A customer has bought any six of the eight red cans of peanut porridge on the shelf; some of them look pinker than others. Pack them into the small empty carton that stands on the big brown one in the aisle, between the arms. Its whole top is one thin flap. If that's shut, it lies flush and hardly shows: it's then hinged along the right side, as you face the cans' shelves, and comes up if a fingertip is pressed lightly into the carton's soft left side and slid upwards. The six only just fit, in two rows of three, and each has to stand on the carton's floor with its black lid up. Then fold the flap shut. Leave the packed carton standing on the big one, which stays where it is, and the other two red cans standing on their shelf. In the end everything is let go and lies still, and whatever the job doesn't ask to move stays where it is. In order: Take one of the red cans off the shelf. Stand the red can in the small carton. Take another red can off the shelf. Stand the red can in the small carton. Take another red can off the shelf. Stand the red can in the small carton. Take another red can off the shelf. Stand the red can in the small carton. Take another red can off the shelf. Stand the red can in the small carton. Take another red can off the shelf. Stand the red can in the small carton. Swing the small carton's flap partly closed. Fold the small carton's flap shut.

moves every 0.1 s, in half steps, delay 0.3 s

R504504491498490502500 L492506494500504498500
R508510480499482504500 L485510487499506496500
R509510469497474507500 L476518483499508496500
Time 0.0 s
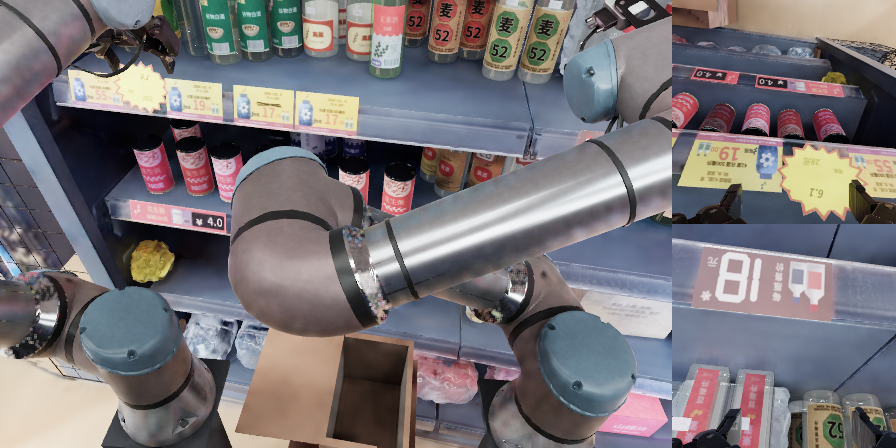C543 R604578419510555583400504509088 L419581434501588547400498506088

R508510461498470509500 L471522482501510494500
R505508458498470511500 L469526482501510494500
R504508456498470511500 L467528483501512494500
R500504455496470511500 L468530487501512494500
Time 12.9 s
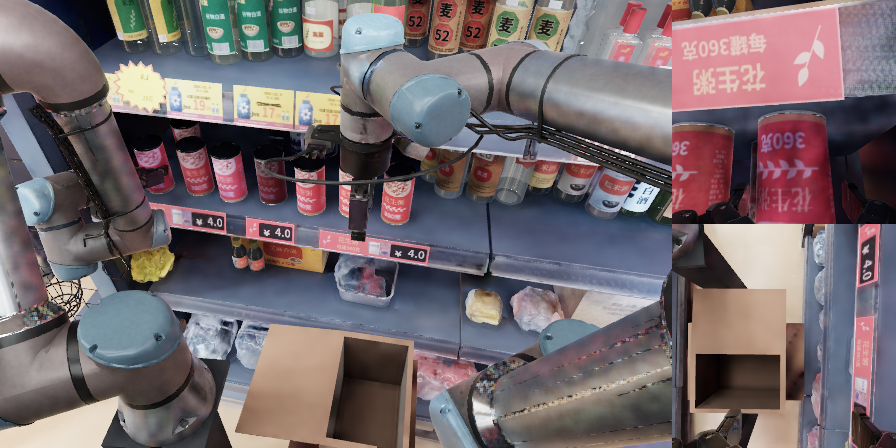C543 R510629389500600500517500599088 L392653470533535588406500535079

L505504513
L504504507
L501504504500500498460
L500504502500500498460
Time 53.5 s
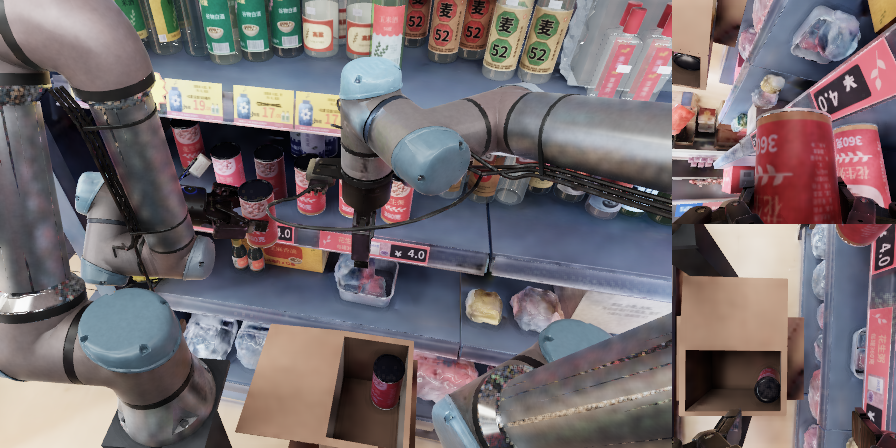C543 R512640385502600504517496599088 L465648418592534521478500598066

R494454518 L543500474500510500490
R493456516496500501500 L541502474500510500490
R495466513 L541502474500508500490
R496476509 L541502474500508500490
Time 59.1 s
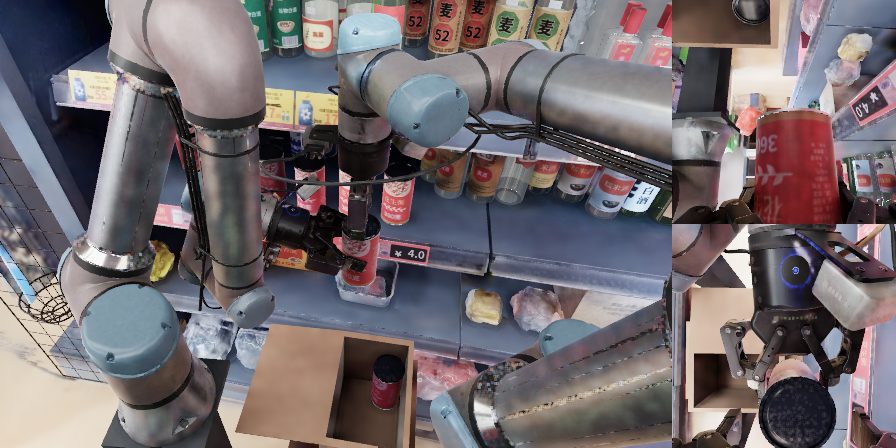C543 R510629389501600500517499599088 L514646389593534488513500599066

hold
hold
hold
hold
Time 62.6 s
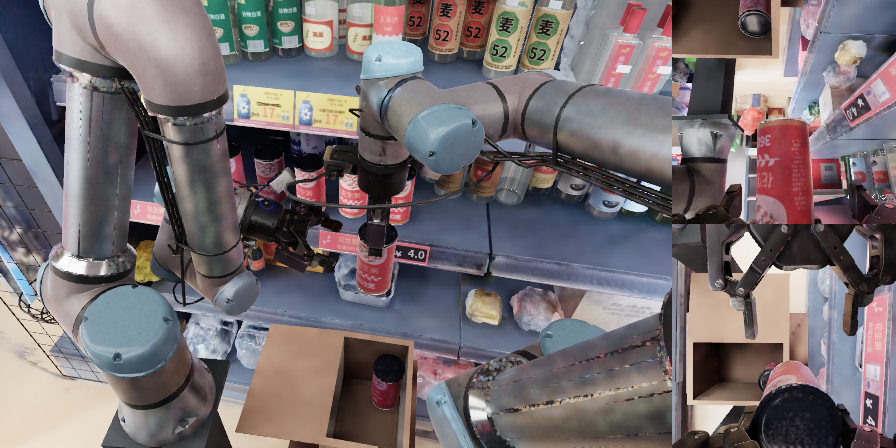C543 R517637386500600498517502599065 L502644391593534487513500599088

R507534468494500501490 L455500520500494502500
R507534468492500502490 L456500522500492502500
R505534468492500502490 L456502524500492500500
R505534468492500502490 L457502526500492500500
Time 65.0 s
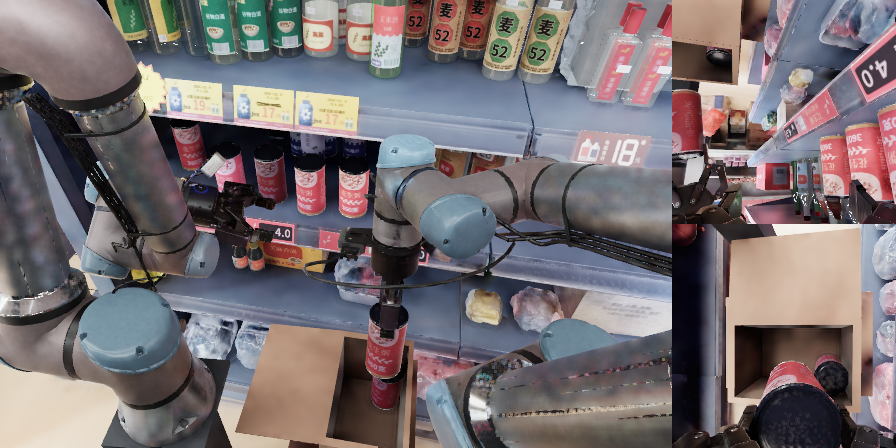C543 R522663363498598481517519597065 L473644409594534506493500600088

R502538471 L459502530500490500500
R502538471494500501490 L459504530500490502500
R501534477 L459504530500490502500
R500528482 L459504530498490502500
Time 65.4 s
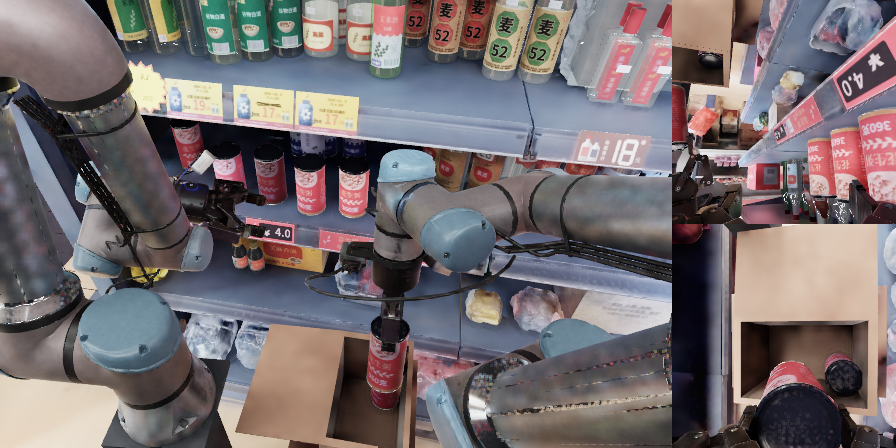C543 R522668359498598478517522596065 L467645413593534511489500599088

R500518490 L459504530498490500500
R499510494 L459502530498490500500
R500506498 L459502530500490500500
L459502530500490500500
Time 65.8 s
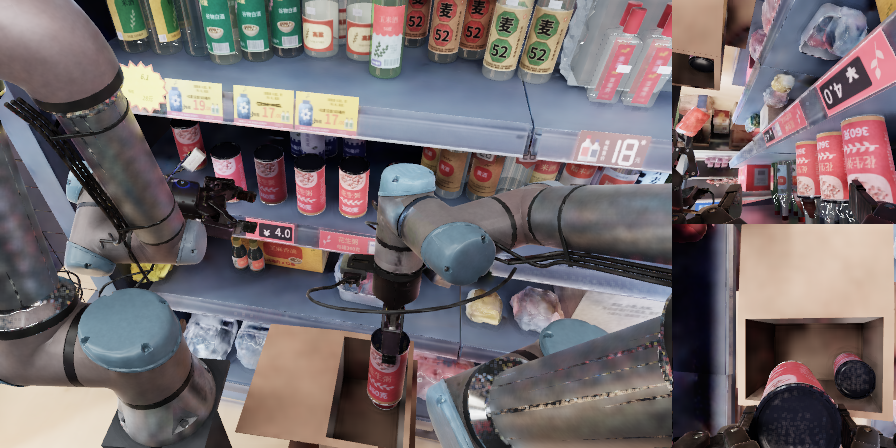C543 R522672356498597476517524596065 L463645416593535514485500599088

L459502530500490500500
L459504530500490500500
L458504530500490500500
L459504530500490500500
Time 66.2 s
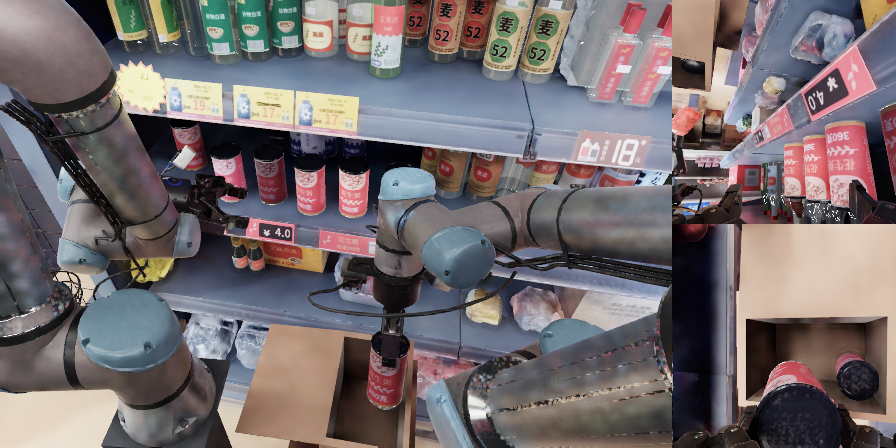C543 R522673355498597476517524595065 L458645420592535518481500598088

L459506530500490500500
L459506530500490500500
L459506530498490500500
L459504530498490500500
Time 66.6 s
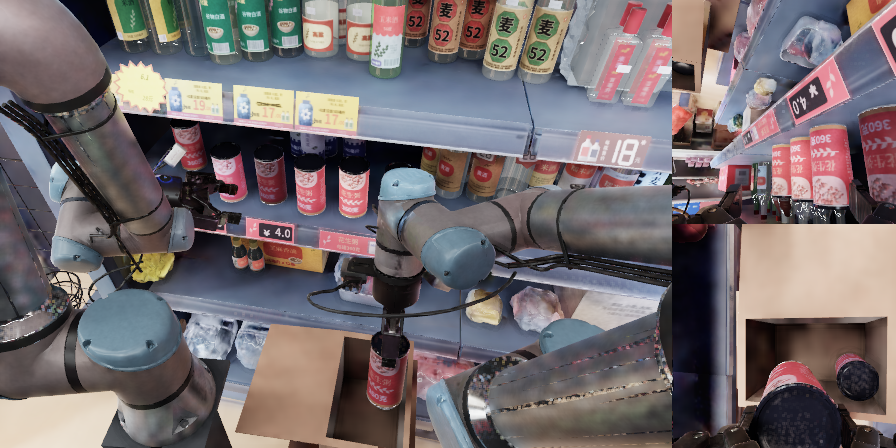C543 R522673355498597476517524596065 L453645424591534522477500597088

L459504530498490500500
L459504530500490500500
L459504530500490500500
L459506530500492502500
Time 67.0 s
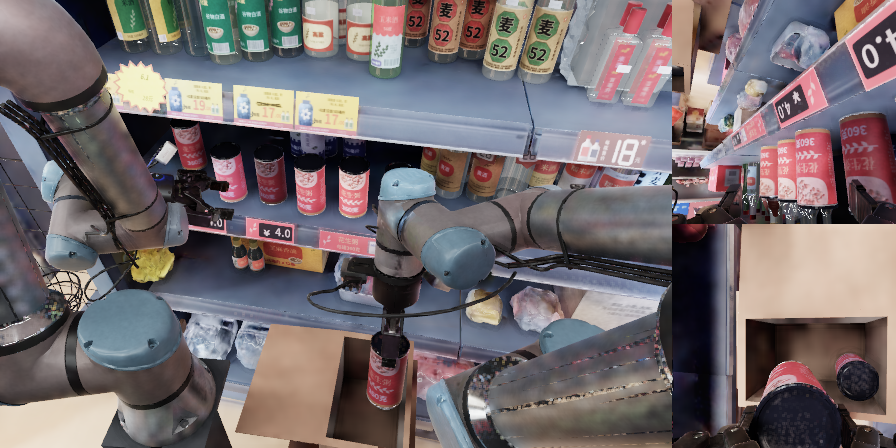C543 R522673355498597476517524596065 L448646427590534526473500596088

L459506530500492502500
L459506530498490500500
L459506530498490500500
L460506532498490500500
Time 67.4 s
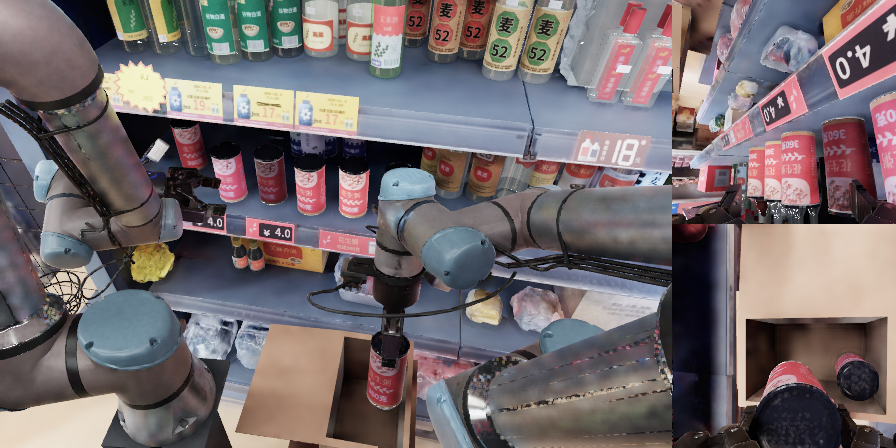C543 R522673355498597476517524596065 L444646430589534529469500595088

L460506532498490500500
L460506532498490500500
L460506532500490500500
L461506529500490500500
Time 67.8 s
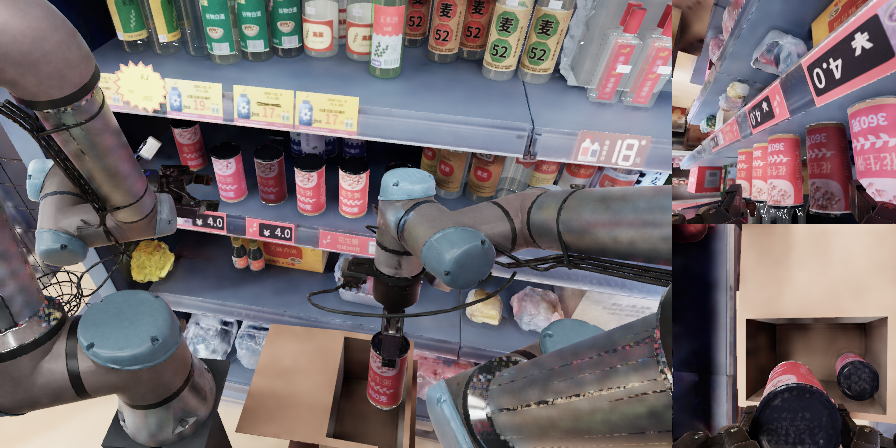C543 R522673355498597476517524596065 L439646434588534533465500594088

L462506531500490500500
L462506531500490500500
L462506531500490500500
L464506531498490500500
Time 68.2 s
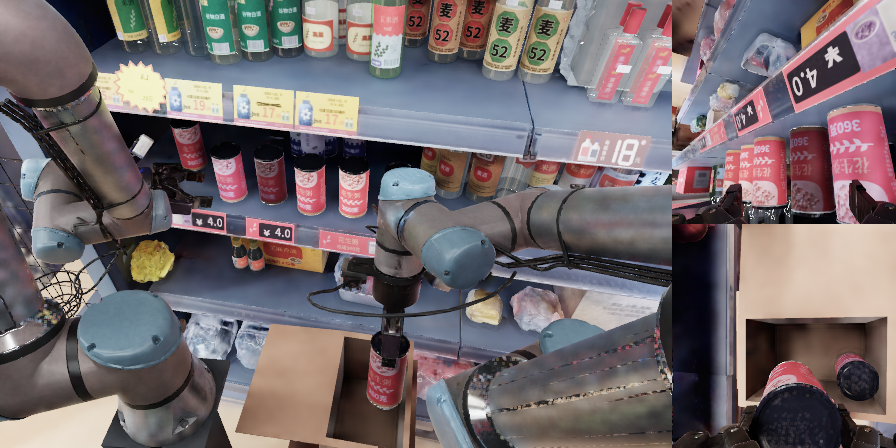C543 R522673355498597476517524596065 L434647438587534536462500592088

L466506530498490500500
L469506527498492500500
L471506525500492500500
L478506519500494500500
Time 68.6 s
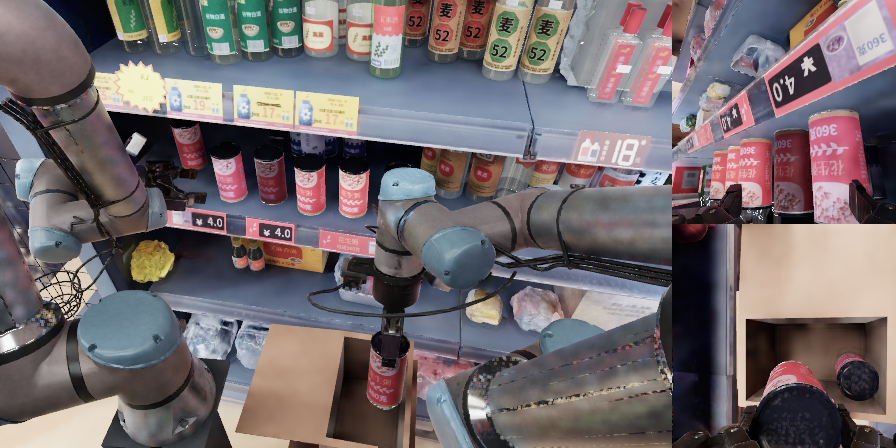C543 R522673355498597476517524596065 L430647442585534540458500591088

L480506519
L484504518500494500500
L484504518
L485504516
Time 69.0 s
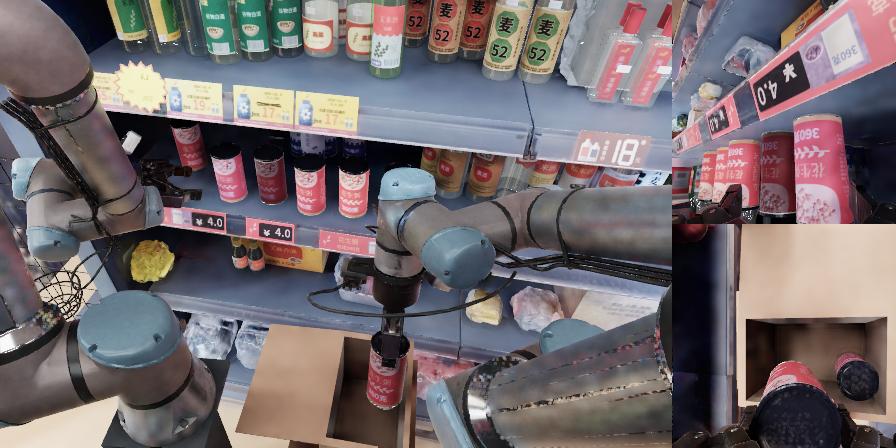C543 R522673355498597476517524596065 L426648445584534542455500589088

L487504513498496500500
L489506513
L491506514498496500500
L493506514
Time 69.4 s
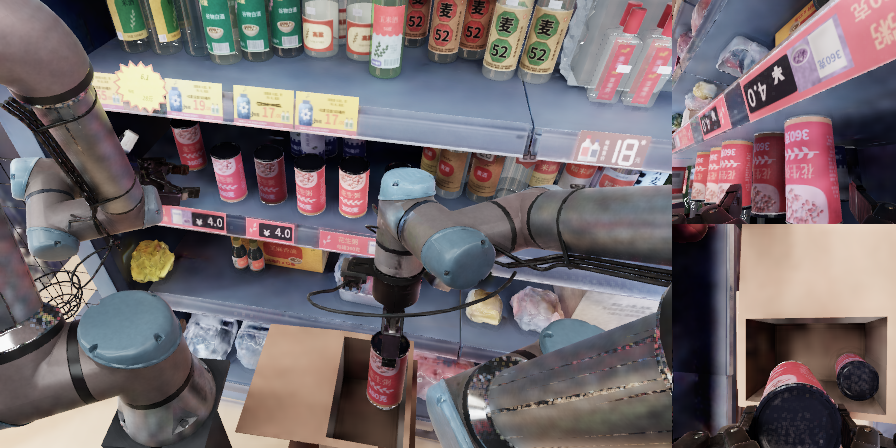C543 R522673355498597476517524596065 L425648447583534544454500589088

L493506514
L494506512500496500500
L494504512
L496504509
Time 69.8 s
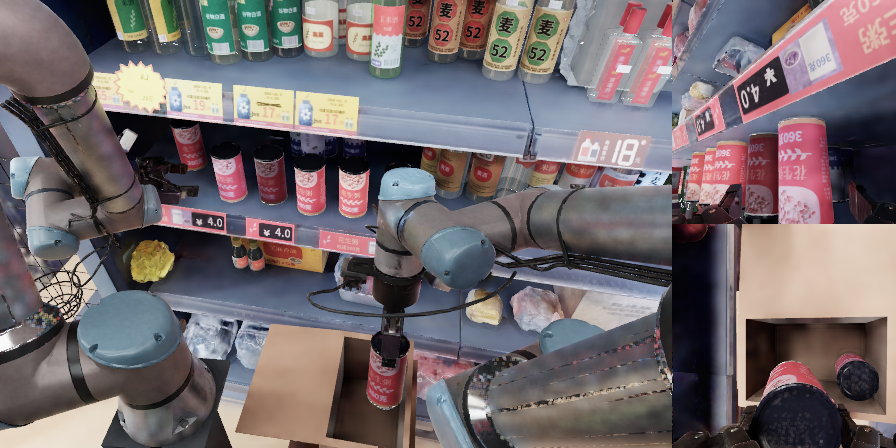C543 R522673355498597476517524596065 L423648448583534545452500588088

L496504509
L495504507
L497504507
L498504509498498500500
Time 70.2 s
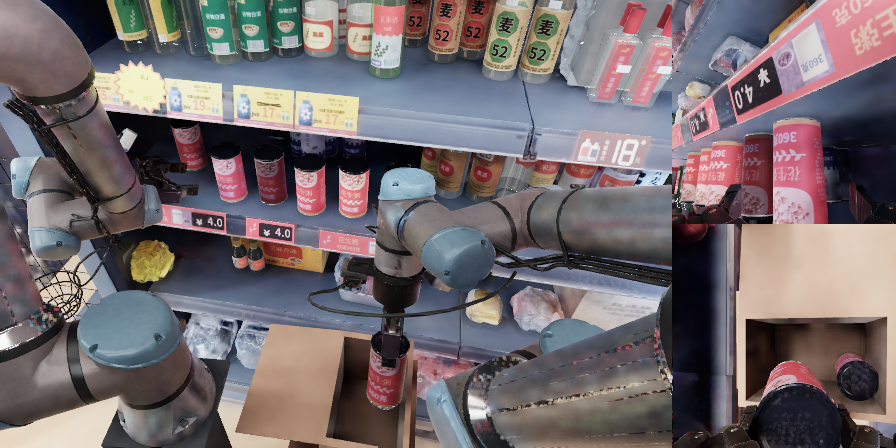C543 R522673355498597476517524596065 L423649450582534546451500587088

L500506508
L500506508
L502506508
L502504508
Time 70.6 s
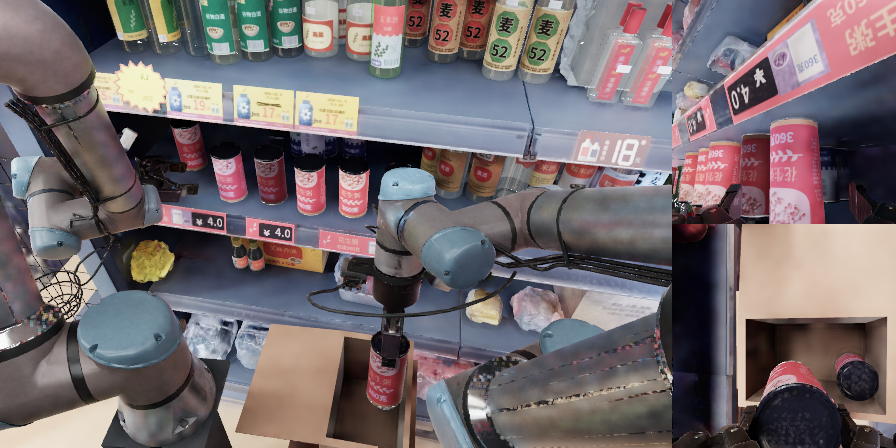C543 R522673355498597476517524596065 L422649451582534546451500587088

L502504508500498500500
L502504508
L501504506
L501504504
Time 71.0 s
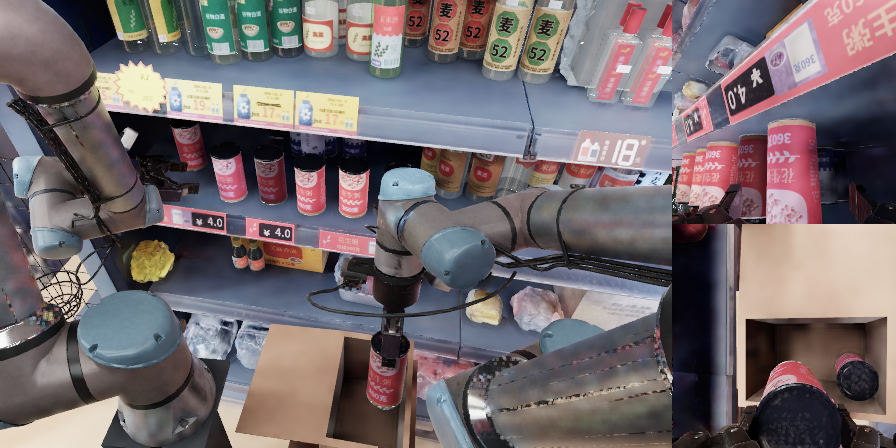C543 R522673355498597476517524596065 L423649451582534546451500587088

L500504502
hold
hold
hold
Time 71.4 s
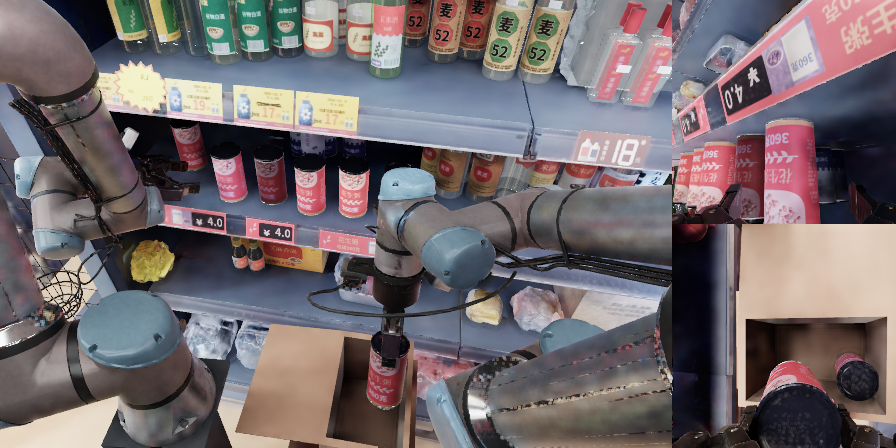C543 R522673355498597476517524596065 L423649452582534547450500587088

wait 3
R499512496 L504500501
R501522494 L509502504
R500534490 L512502508
R499542488 L514504509
R499546486 L516504509
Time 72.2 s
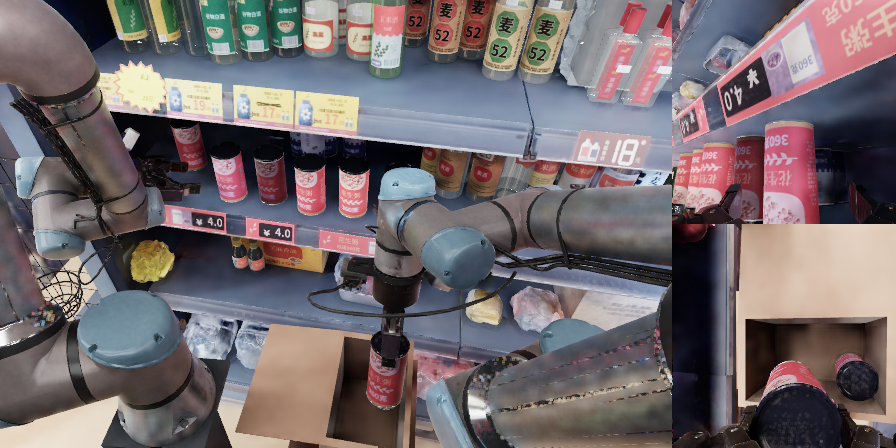C543 R522674355498597476517524596065 L423650452581534547450500586088

R499546486 L517504511
R498548484 L517504511
R499546486 L517504511
R501546485 L517504511
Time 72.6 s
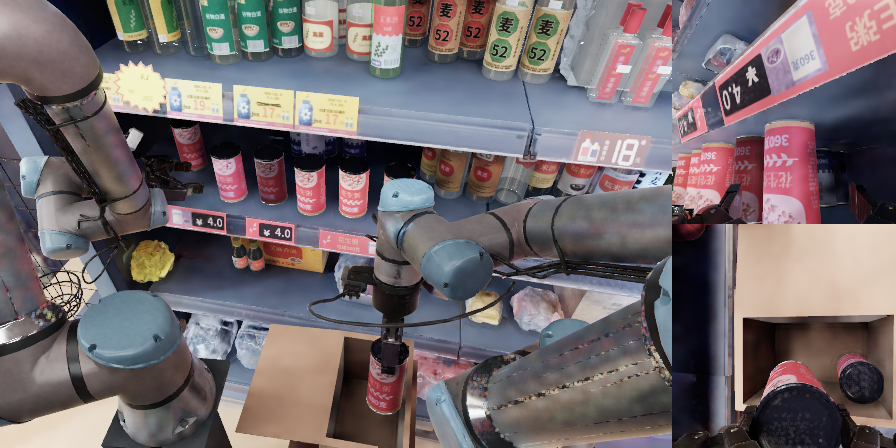C543 R522678354498597476517524596065 L425650453581534547450500587088

R501546485 L516504509
R501548485 L516502509
R503548485 L517502511
R503548485 L517502511
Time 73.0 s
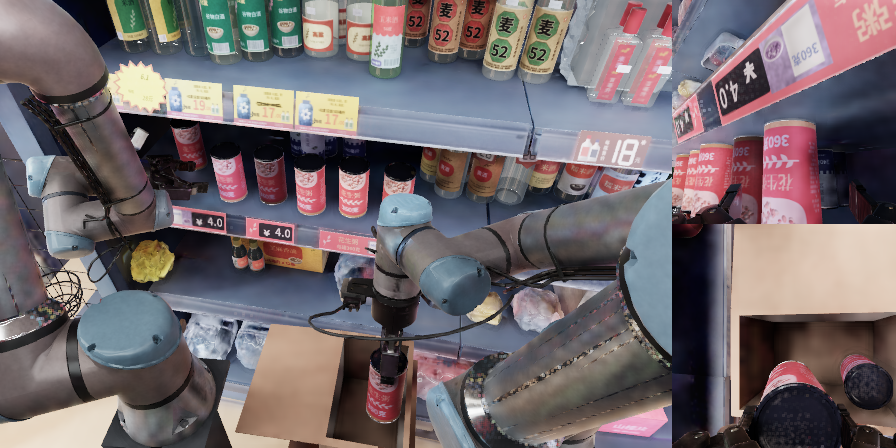C543 R522684353498597476517524596065 L427651455581534547450500587088

R503548485 L517504511
R503548485 L517504511
R503546485 L517504511
R501546485 L517504511
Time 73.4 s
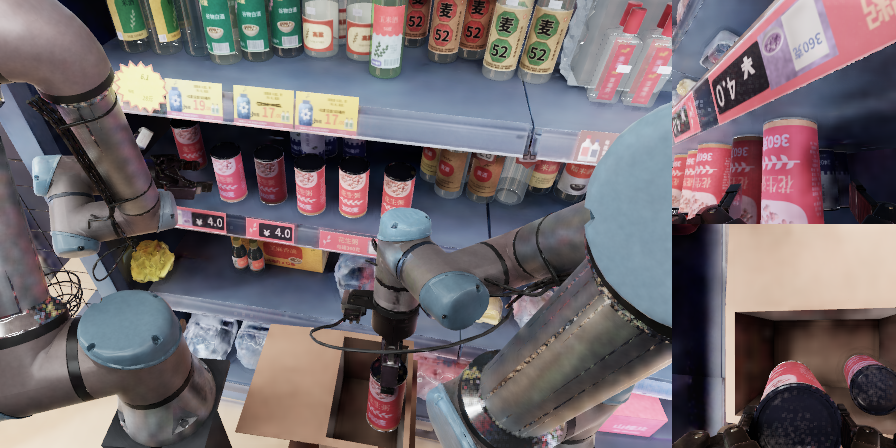C543 R523689351498597476517524596065 L429651456581534547450500587088

R499546486 L516504509
R499548486 L516504509
R499548486 L516504509
R499548486 L517504511
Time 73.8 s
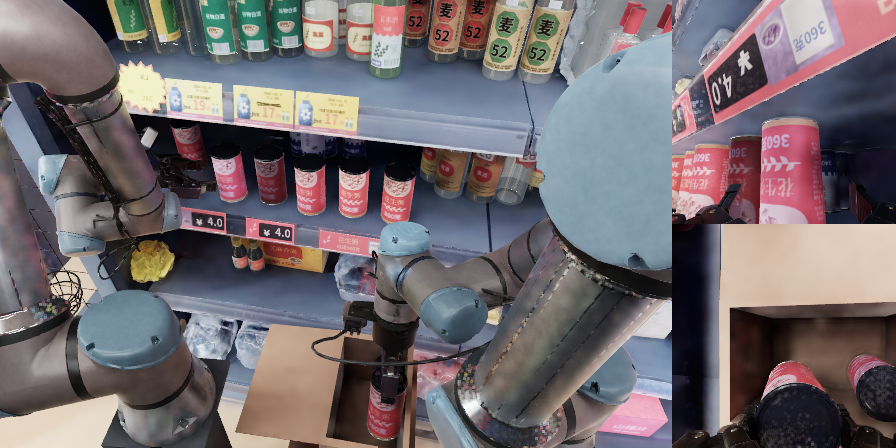C543 R523695350498597476517524596065 L431652457581534547450500587088

R497548486 L517504511
R497548486 L517504511
R497546486 L517504511
R497546486 L517502511
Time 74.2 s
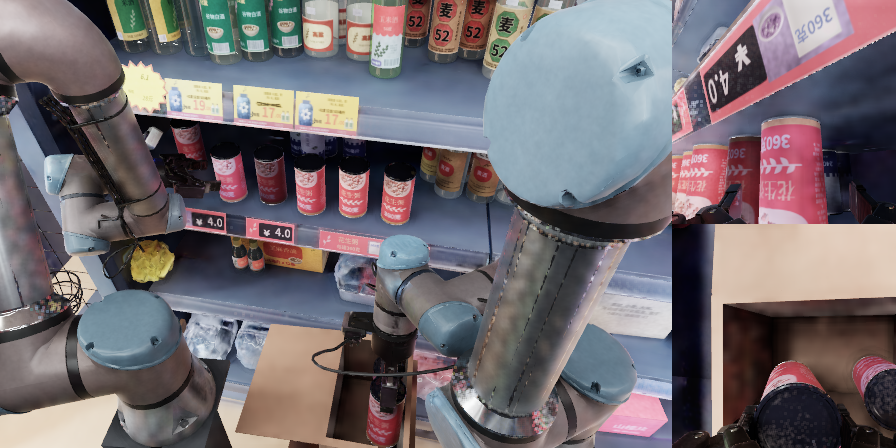C543 R523701348498597476517524596065 L433652458581534547450500587088

R499546486 L517502511
R499548486 L516502509
R499548486 L516504509
R497548486 L516504509
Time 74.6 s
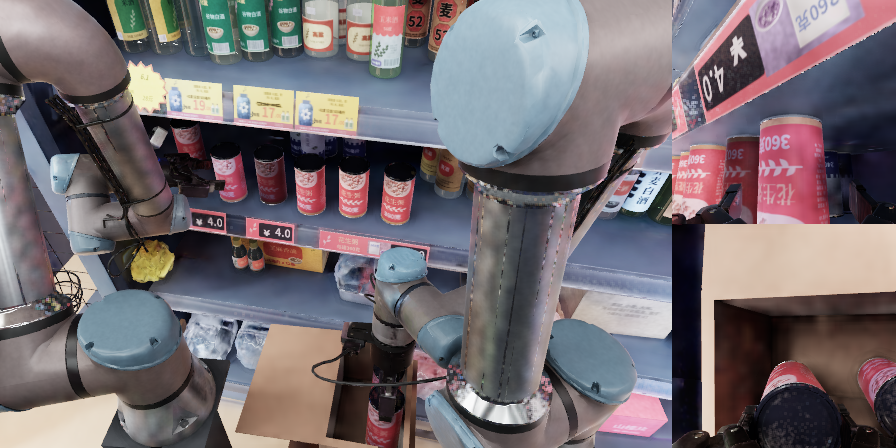C543 R523706347498597476517524596065 L434653459581534547450500587088

R497548486 L516504509
R497546486 L517504511
R497544486 L517504511
R497538488 L517504511
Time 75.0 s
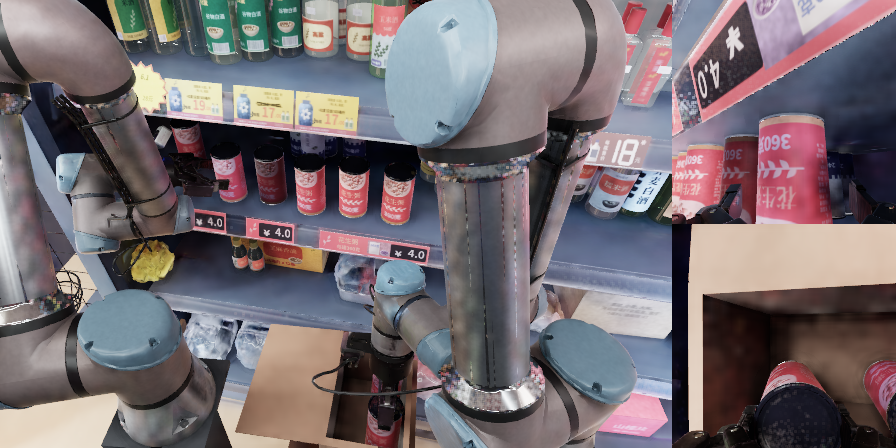C543 R522712346498597476517524596065 L436653460581534547450500587088

R499532488 L517504511
R498522492 L517504511
R499514494 L516504509
R499508496 L516504509
